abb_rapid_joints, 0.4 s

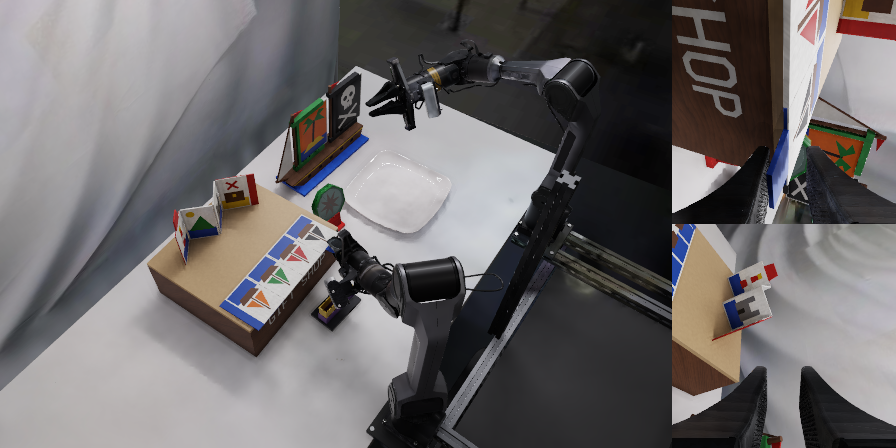R joints -6 94 -64 -87 -67 0, 391 -128 330, 45 88 -15, 44 -8 90, 17. L joints -44 98 -22 -31 -54 -87, 323 107 135, 90 -30 -32, 34 1 94, 21. Camera -109 693 1158, 36 -49 -79, -81 -59 0
T_ROB_R: MoveAbsJ [-6.3,93.6,-64.2,-87.4,-66.9,0.4], vmax, fine, tool0;
T_ROB_R: g_MoveTo 17.1;
T_ROB_L: MoveAbsJ [-43.5,97.6,-21.7,-30.9,-54.4,-86.6], vmax, fine, tool0;
T_ROB_L: g_MoveTo 20.9;

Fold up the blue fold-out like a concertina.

T_ROB_R: g_MoveTo 17.6;
T_ROB_L: MoveAbsJ [-41.8,90.0,-24.7,-32.7,-44.9,-80.5], vmax, fine, tool0;
T_ROB_L: g_MoveTo 8.0;
